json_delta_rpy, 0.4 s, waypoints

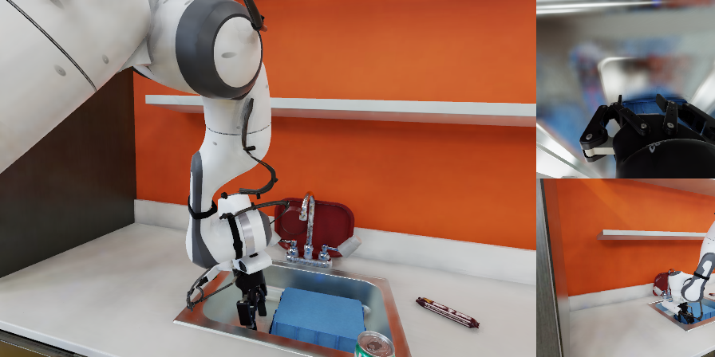R 533 -172 -78, 0 -24 -97, 100 -1 0, 77. Camera -88 -352 414, 95 26 -16, 28 -96 5

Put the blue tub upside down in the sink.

{"arm": {"position": {"x": 1.0, "y": -0.9, "z": 127.2}, "rotation": {"roll": -0.7, "pitch": -1.3, "yaw": -6.0}, "grip": 1.00}}
